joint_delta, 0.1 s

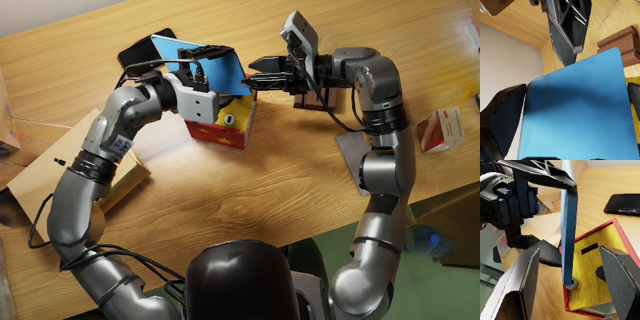R joints -79 -42 17 37 53 70 59, 371 -52 231, 23 92 -30, 69 -38 -62, 44. L joints -90 51 -67 23 -31 -21 -43, 377 -13 226, 29 -88 -37, -67 9 -74, 79. Camera 97 10 942, 19 -3 -98, -15 -99 0

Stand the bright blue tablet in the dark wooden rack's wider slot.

R500515491501503496480499 L499502502498498500502460
